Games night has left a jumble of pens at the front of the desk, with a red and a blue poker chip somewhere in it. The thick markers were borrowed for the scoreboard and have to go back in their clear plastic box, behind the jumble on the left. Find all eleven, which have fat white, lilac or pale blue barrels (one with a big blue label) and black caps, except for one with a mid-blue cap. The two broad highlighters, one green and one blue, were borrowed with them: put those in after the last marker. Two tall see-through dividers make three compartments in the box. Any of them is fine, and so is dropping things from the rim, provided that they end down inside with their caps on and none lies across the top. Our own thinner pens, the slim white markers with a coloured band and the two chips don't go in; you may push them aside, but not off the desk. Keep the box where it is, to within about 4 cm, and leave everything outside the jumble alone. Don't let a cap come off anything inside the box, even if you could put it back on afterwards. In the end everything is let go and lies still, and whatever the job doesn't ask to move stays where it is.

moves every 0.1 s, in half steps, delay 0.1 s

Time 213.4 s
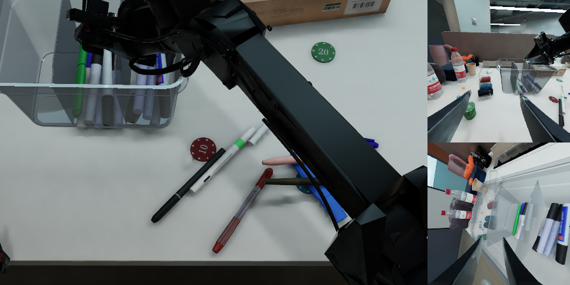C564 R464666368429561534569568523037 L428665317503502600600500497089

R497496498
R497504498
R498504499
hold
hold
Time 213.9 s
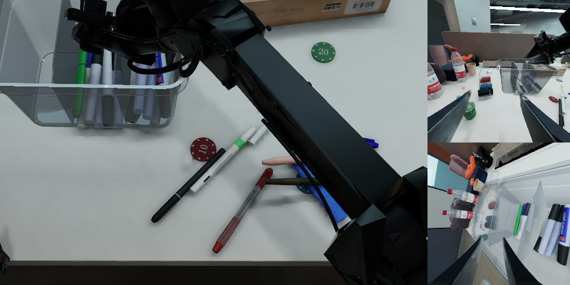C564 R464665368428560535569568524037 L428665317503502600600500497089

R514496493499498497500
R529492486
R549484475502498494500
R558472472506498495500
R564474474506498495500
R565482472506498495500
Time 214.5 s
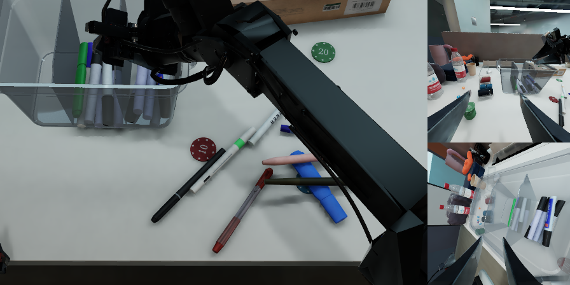C564 R472664362430564533572565525037 L428665317503502600600500497089

R565492469503498495500
R565494469503498495500
R564496471503498495500
R562500470505496493500
R562508470504496491500
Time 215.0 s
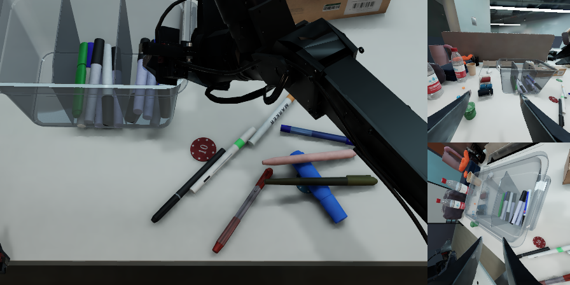C564 R488662355433566534575561527037 L428665317503502600600500497089

R562512470505496489500
R562520470505496486500
R564524471506496485500
R564530471507494483500
R562532472506494480500
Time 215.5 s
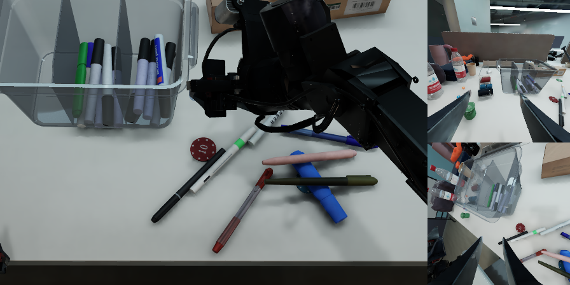C564 R503666347438571534579553532037 L428665317503502600600500497089

R561534474507496478500
R562536472506496477500
R564538471506494477500
R565538472506494477500
R564540471506494477500
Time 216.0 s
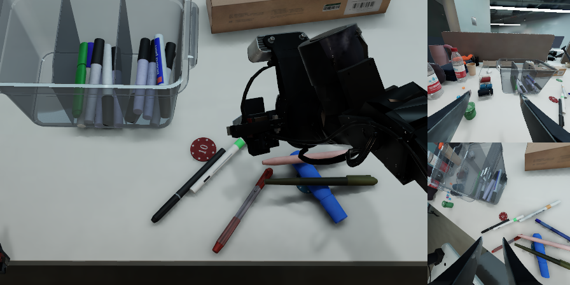C564 R516673340448578536584538539037 L428665317503502600600500497089

R564538471506496477500
R562538472507496478500
R561536474507494478500
R561536474507494478500
R561536474507494478500
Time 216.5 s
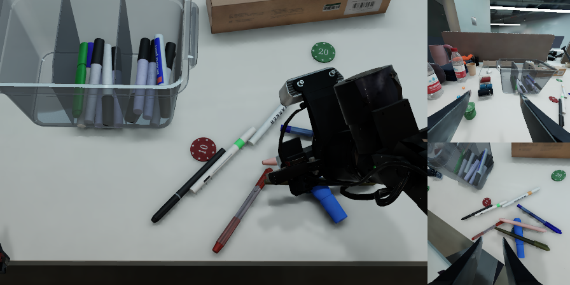C564 R530681333459583538587522545037 L428665317503502600600500497089

R557534476507496478500
R550530481505496482500
R540524484503496485500
R526516491502498489500
R521514490501500491500
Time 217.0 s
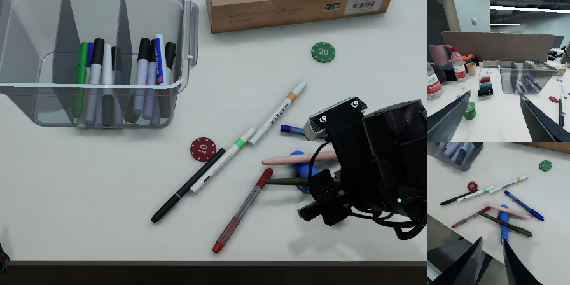C564 R541688328469586540587509549037 L428665317503502600600500497089

R521514490501500491500
R524514490500500493500
R520512492500500493500
R519512494500500493500
R517512492500500493500
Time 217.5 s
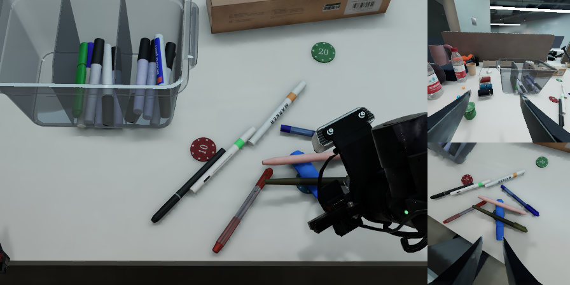C564 R545690326472586542586504550037 L428665317503502600600500497089

R517512492
R516512494501500496500
R512510496
R507506497
R506504499
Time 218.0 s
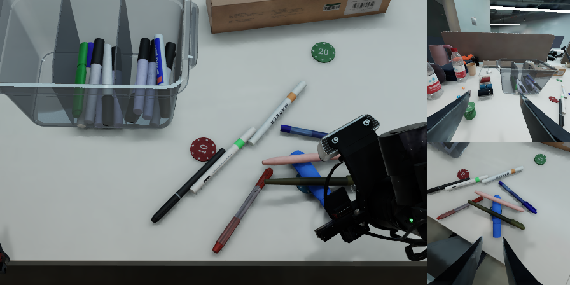C564 R547691325474587543586501551037 L428665317503502600600500497089

R506504499
R506504499
R504504498
R504504498
R502504497
R502504497
R502504497
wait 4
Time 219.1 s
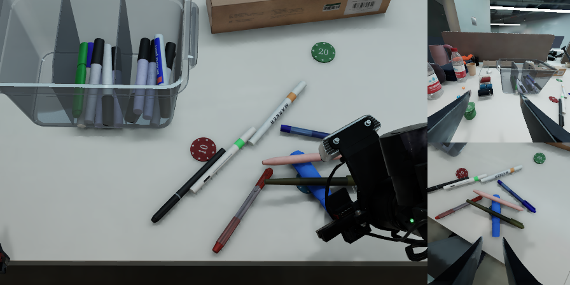C564 R548691324475587542586500551037 L428665317503502600600500497089

R501528498
R503556499
R498568511
R488562525
R484544530506500502500
R485532529
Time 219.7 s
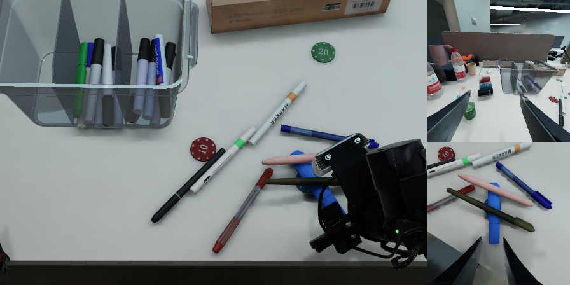C564 R548705325476588540586501550037 L428665317503502600600500497089

R488516521
R493508514
R493502510
R495500507
R497498505502500501472
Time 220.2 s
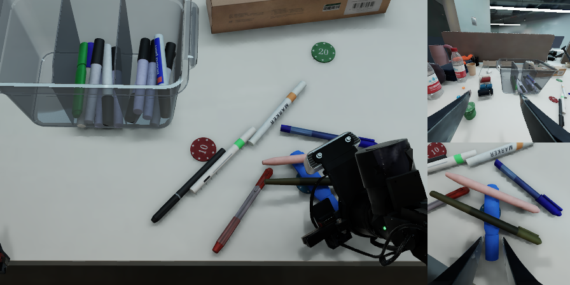C564 R547709328476588541586500550037 L428665317503502600600500497089

R497496505502500501472
R497496505502500501483
R497496505502500501489
R498496503502500501489
R498498503502500501489
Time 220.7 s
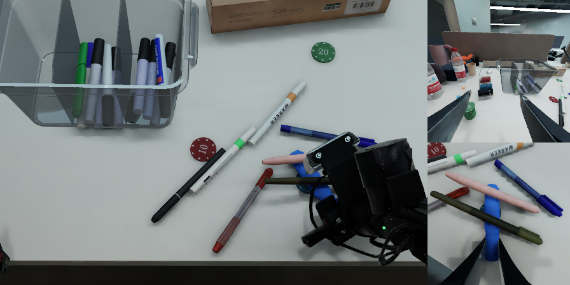C564 R547710328476588541586500550021 L428665317503502600600500497089

R499494502498500499490
R500490500493500495490
R502486494484500492490
R506488487479500488490
R511488481477500487490
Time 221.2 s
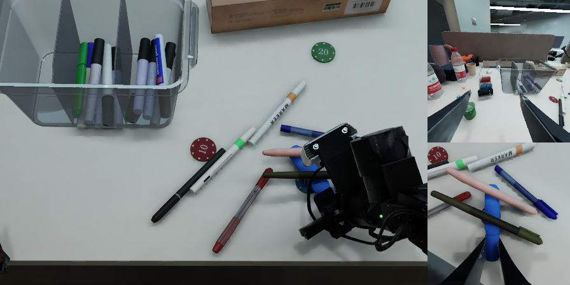C564 R546707329478590538586500551021 L428665317503502600600500497089

R513488477476500486490
R514486473476500486490
R516486470476500486490
R520486463476500486490
R524488458477500487490
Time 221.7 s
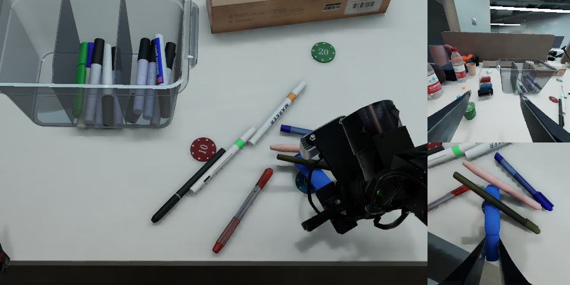C564 R548702326486596523586500551021 L428665317503502600600500497089

R523488455481500489490
R524486454482500490490
R523478460486500493490
R522474464487500494490
R519468469490500493490
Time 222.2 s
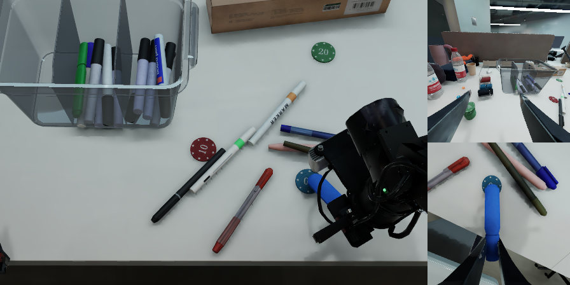C564 R552699318493599511587501550021 L428665317503502600600500497089

R518464474493500495490
R511456481496504502490
R502450487500508507490
R491450496505518518490
R483456500506526526490
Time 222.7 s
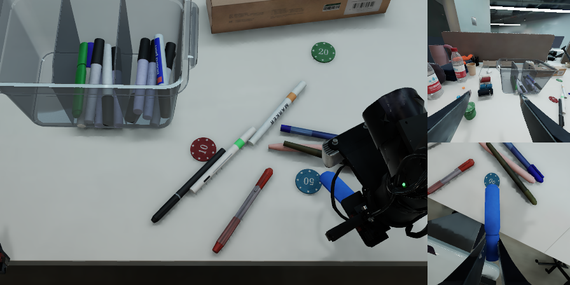C564 R554689315491599511588502547021 L428665317503502600600500497089

R479462505509530530490
R475464512510530531490
R474466514511530530490
R474468514510530531490
R484480506505520521490
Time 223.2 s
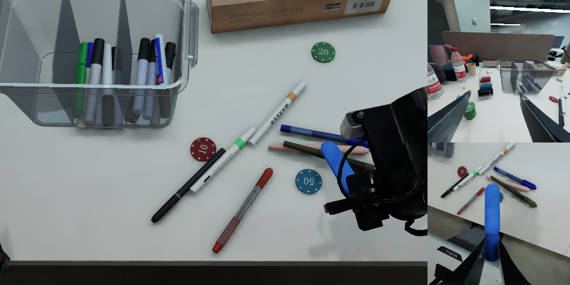C564 R549680318474594524594519527021 L428665317503502600600500497089

R493492503502508511490
hold
hold
R498500496
R501500496
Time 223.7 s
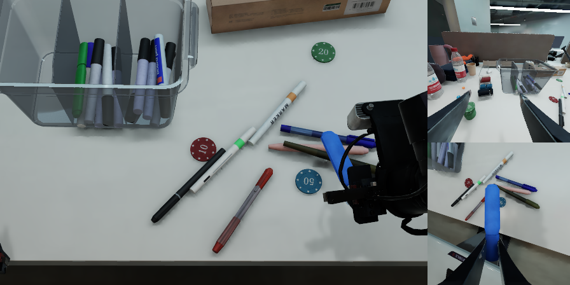C564 R547678319470591528594525522021 L428665317503502600600500497089

hold
hold
hold
hold
R483492508499502502490
R467482516500504507490
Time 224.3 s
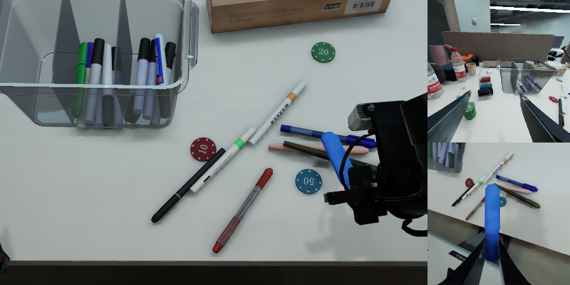C564 R547678319469591528594526522021 L428665317503502600600500497089

R452470528499504512490
R445466535500504514490
R439464536500504517490
R437464535500506517490
R437462535501506516490
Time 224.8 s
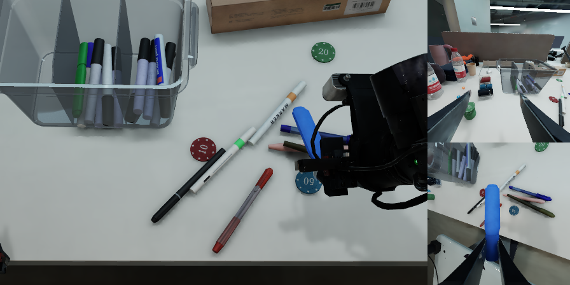C564 R536671325461588528592534519021 L428665317503502600600500497089

R436462536501506516490
R438462538500506517490
R438462538500506517490
R438462538500504517490
R436462536501504516490
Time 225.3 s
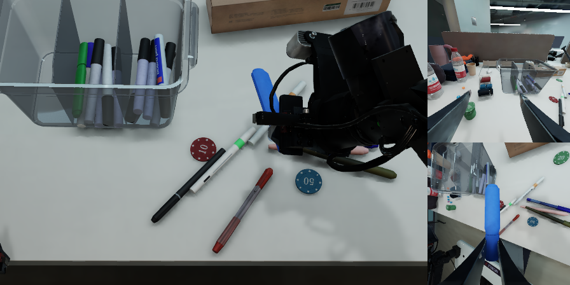C564 R522663333452582530588546515021 L428665317503502600600500497089

R437462535501506516490
R437462535502506518490
R438462538502504518490
R435462538500504517490
R434464537501504516490
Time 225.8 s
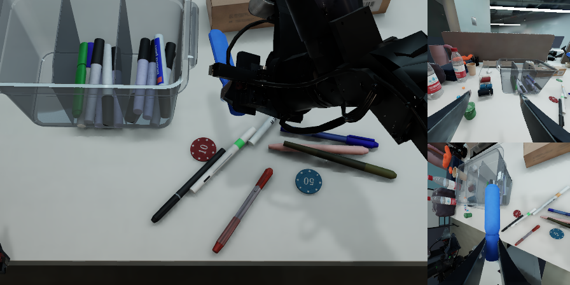C564 R507655342443576532582556512021 L428665317503502600600500497089

R435468535501504516490
R435472538501504513490
R433476541502504511490
R431484538502504508490
R434490537500504507490
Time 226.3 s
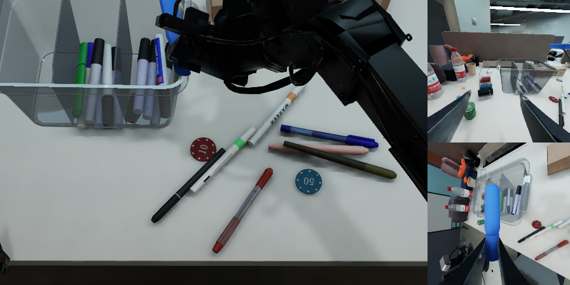C564 R492648351436569534576564511021 L428665317503502600600500497089

R435500538
R437508539501504503490
R439524536501504503490
R443532534
R449538533502502504490
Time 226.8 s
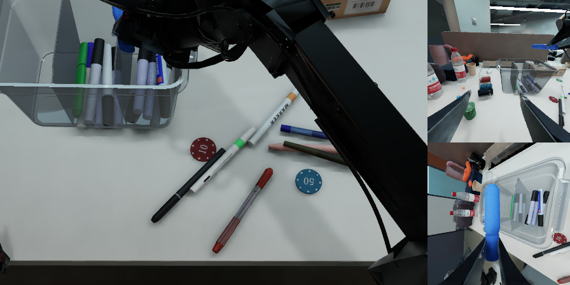C564 R476651359434567534573567509021 L428665317503502600600500497089

R458540527
R468526522504502505490
R476518517504504505490
R479514517505504503490
R480520515
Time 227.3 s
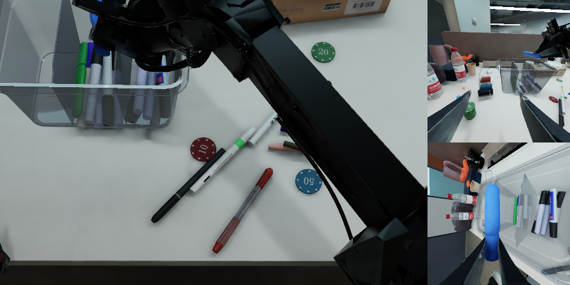C564 R469659364433566534572569508021 L428665317503502600600500497089

R483522510503502502490
R486510510505502503490
R488502511505502503490
R490492510507500505490
R490500508
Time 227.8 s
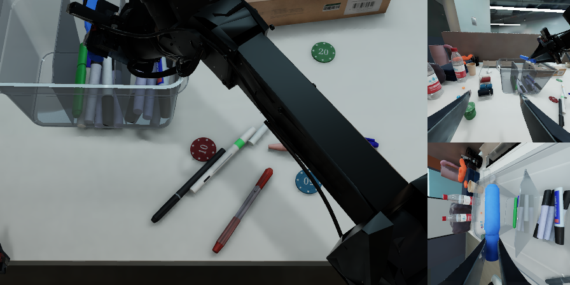C564 R466664365433566535572569507021 L428665317503502600600500497089

R490506508
R490508508
R491506506502500501518
R492502504502500501518
R493496503503500502513
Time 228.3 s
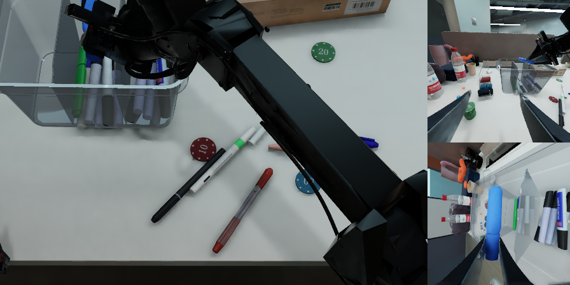C564 R465666366433565535571570508030 L428665317503502600600500497089

R494494501
R494494501
R496490499
R497492501
R499494502
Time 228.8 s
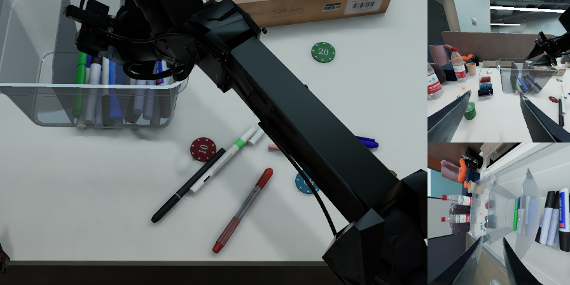C564 R464667366432565535571570508037 L428665317503502600600500497089

R502492501
R502494501
R502494501
hold
hold
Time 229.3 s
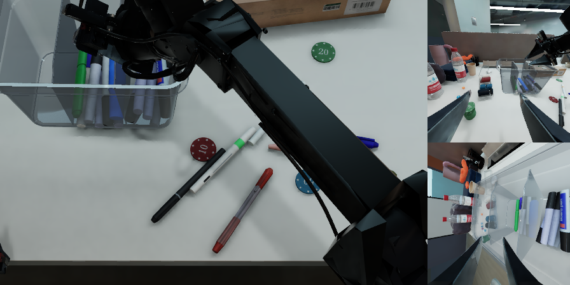C564 R464666366432564536571570509037 L428665317503502600600500497089

hold
R511490495499500497500
R521478490
R538464483500500493532
R548458479501500491532
R557466476502500487520
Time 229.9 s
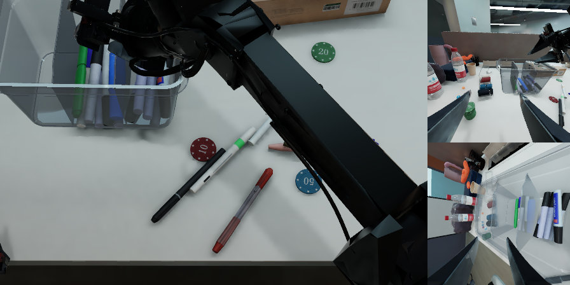C564 R468660364433565536572569509058 L428665317503502600600500497089

R561474474500498486500
R565484472499498484500
R566490470500498483500
R566498470500498483500
R568502471501498481500
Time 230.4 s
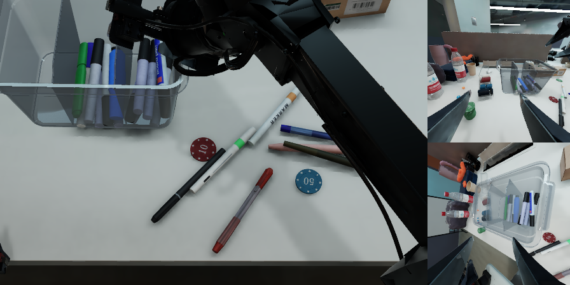C564 R483653358439571537578562510069 L428665317503502600600500497089

R569506470501498481500
R569510470501498481500
R569514470500498478500
R569518470500498476500
R567524469500496471500
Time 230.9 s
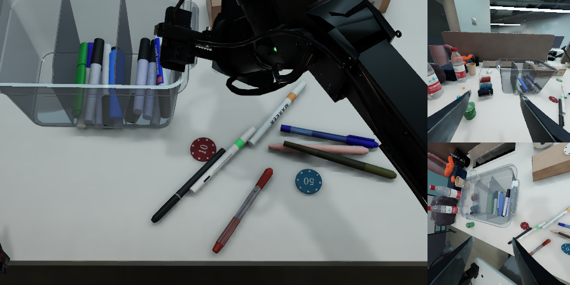C564 R498652351449577538586550512069 L428665317503502600600500497089

R567530469501496470500
R566536470502496465500
R567540473502496462500
R543528483500498476500
R537530484500498476500
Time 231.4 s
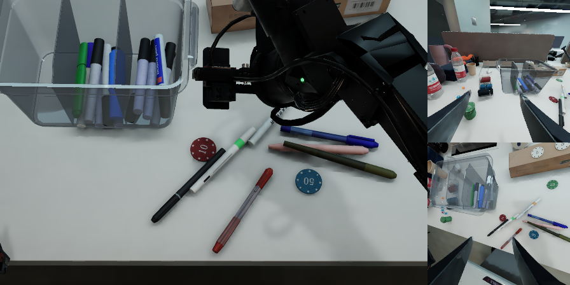C564 R513657344467586539594529515069 L428665317503502600600500497089

R537532484501498474500
R540532484500498471500
R525522488498498482500
R521520490499498484500
R520522489499498484500
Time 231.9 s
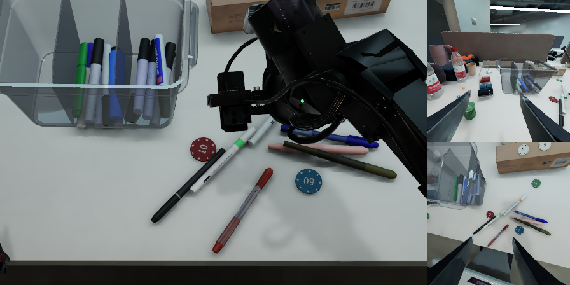C564 R519662341480589540598514516069 L428665317503502600600500497089

R521520490499498484500
R518518491497498486500
R517516492497500486500
R517518490497500486500
R517518490499500487500
